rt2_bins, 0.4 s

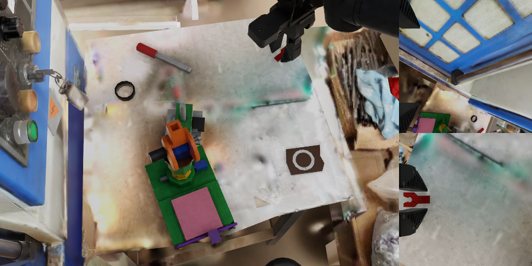R 460 -532 27, 0 0 -100, 99 -11 0, 28. L 265 234 528, 54 -9 -84, -16 -99 0, 108. Camera 169 35 1039, 26 -26 -93, -71 -71 0

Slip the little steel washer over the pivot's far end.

0 128 128 121 128 128 128 193 128 128 128 128 128 128 0
